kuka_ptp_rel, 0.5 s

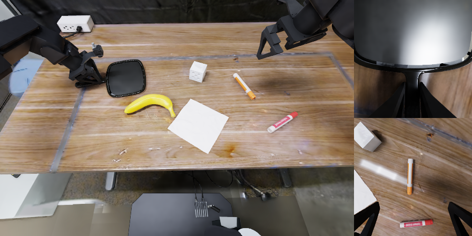R joints -57 47 52 -100 -65 -18 88, 600 -246 178, 28 13 -95, 42 -91 0, 99. L joints 66 -40 -73 41 34 -71 -22, 644 326 16, 9 -39 -92, -97 -24 1, 21. Torso joints 40. Base. Camera 218 27 463, 50 0 -87, 0 -100 0

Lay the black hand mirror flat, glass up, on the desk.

L: PTP_REL {A1 -0.09, A2 0.00, A3 -0.16, A4 -0.34, A5 -0.29, A6 -0.02, A7 0.15}
L: GRIP(0.0)
SET_base({forward 0.0, left 0.0, turn_left -0.05})
